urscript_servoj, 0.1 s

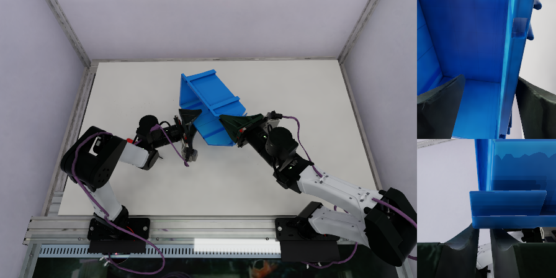R joints 42 61 27 34 5 102, 265 -41 265, 80 60 -1, -13 16 -98, 11. L joints -26 101 30 69 44 91, 347 41 144, 36 -93 -4, -2 3 -100, 56. Camera -177 -11 942, 48 2 -88, 1 -100 -2
servoj([0.7329, 1.0727, 0.4680, 0.5894, 0.0868, 1.7826]) # right
rq_move(223) # right
servoj([-0.4484, 1.7677, 0.5225, 1.1960, 0.7648, 1.5917]) # left
rq_move(91) # left

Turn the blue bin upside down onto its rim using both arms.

servoj([0.7328, 1.0737, 0.4671, 0.6075, 0.0867, 1.7785]) # right
rq_move(255) # right
servoj([-0.3647, 1.5272, 0.5065, 0.7298, 0.8340, 1.7431]) # left
rq_move(90) # left
